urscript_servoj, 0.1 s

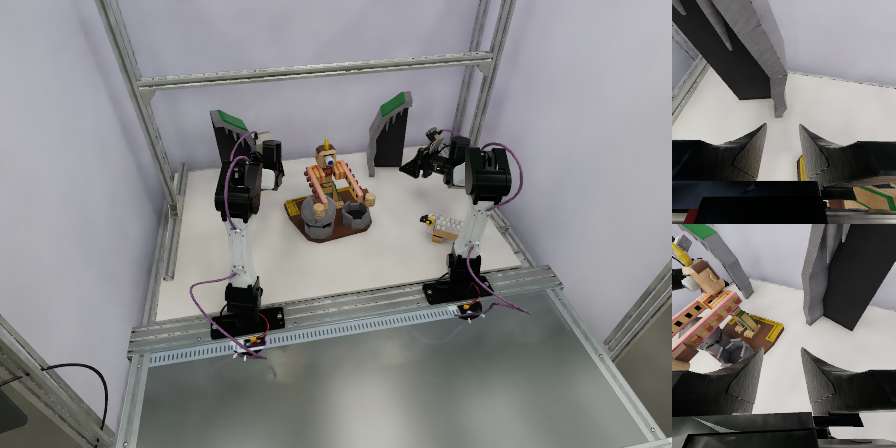R joints -13 92 43 37 -54 3, 419 -261 166, 74 66 -11, 63 -74 -23, 55. L joints -18 107 67 20 -25 -11, 526 212 137, 94 15 -32, 17 -98 3, 49. Camera -687 178 999, 72 -13 -69, -18 -98 0
servoj([-0.2300, 1.6120, 0.7557, 0.6542, -0.9494, 0.0564]) # right
rq_move(87) # right
servoj([-0.3094, 1.8698, 1.1735, 0.3461, -0.4283, -0.1964]) # left
rq_move(107) # left

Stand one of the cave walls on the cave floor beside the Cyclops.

servoj([-0.2644, 1.5818, 0.6798, 0.7282, -0.9085, -0.0646]) # right
rq_move(84) # right
servoj([-0.3314, 1.9155, 1.2421, 0.3816, -0.5615, -0.1156]) # left
rq_move(109) # left
